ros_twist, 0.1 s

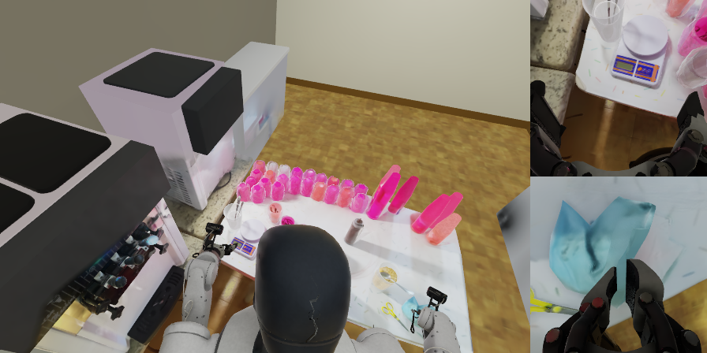R 224 -674 67, 31 -43 -85, -61 -78 17, 9. L 455 247 271, 80 -12 -59, -16 -99 -1, 121. Camera -77 49 1285, 68 1 -73, 3 -100 1

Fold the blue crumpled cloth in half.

right_twist: {linear: {x: 0.009, y: 0.004, z: -0.002}, angular: {x: 0.00, y: 0.00, z: 0.00}}
right_gripper: {position: 0.000}
left_twist: {linear: {x: 0.000, y: 0.000, z: 0.000}, angular: {x: 0.00, y: 0.00, z: 0.00}}
left_gripper: {position: 0.121}
